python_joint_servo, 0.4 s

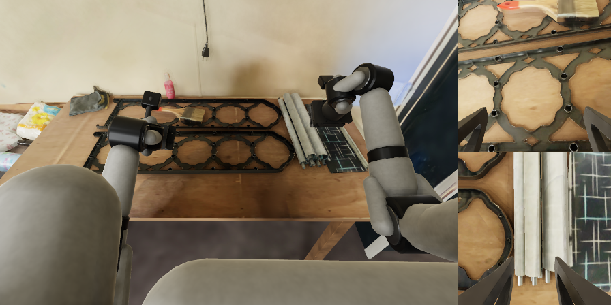R joints -19 8 3 -102 34 89 19, 610 -208 139, 48 4 -88, 6 -100 -1, 38. L joints 5 21 7 -132 8 74 -2, 562 288 130, 74 13 -67, -2 -98 -21, 89. Torso joints 594. Base. Camera 64 58 579, 69 1 -72, 2 -100 0
right.servo_j([-0.328, 0.145, 0.057, -1.788, 0.594, 1.560, 0.332])
right.gripper.move(0.038)
left.servo_j([0.093, 0.371, 0.115, -2.305, 0.140, 1.289, -0.027])
left.gripper.move(0.089)
torso.move(0.594)
base.move(0.000, 0.000, 0.000)

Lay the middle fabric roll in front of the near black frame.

base.move(0.020, 0.001, 0.000)
